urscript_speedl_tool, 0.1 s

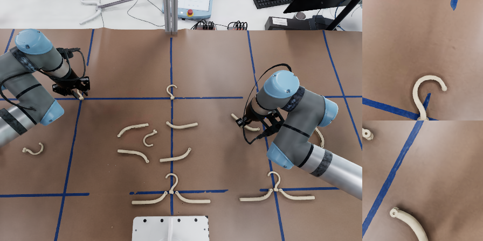R 281 755 278, 0 100 0, -87 0 -48, 32. L -407 755 403, 0 100 0, 95 0 30, 39. Camera 798, 2 93 36, 100 -2 0

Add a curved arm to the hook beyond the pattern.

speedl(in_tool([-0.008, -0.003, 0.004, 0.00, 0.00, -0.22]), a=5) # right
rq_move(162) # right
speedl(in_tool([0.001, -0.005, 0.007, 0.00, 0.00, 0.00]), a=5) # left
rq_move(143) # left
